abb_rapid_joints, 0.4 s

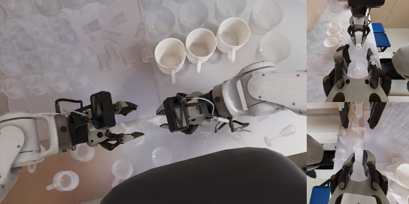R joints 7 -33 -31 -115 -29 -24 4, 310 -30 141, 0 84 -54, 100 0 0, 23. L joints 57 -36 -42 -111 42 -45 -11, 311 32 193, 0 -95 -33, -100 0 1, 48. Camera 189 18 971, 20 -4 -98, -21 -98 0
T_ROB_R: MoveAbsJ [6.8,-33.0,-30.7,-114.7,-29.3,-23.9,4.1], vmax, fine, tool0;
T_ROB_R: g_MoveTo 23.1;
T_ROB_L: MoveAbsJ [56.9,-36.1,-41.5,-111.4,42.2,-45.4,-10.9], vmax, fine, tool0;
T_ROB_L: g_MoveTo 47.6;

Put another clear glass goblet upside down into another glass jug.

T_ROB_R: MoveAbsJ [6.9,-32.9,-30.7,-114.8,-29.2,-24.0,4.2], vmax, fine, tool0;
T_ROB_R: g_MoveTo 0.0;
T_ROB_L: MoveAbsJ [53.0,-37.1,-37.1,-111.2,42.1,-43.2,-10.9], vmax, fine, tool0;
T_ROB_L: g_MoveTo 4.1;
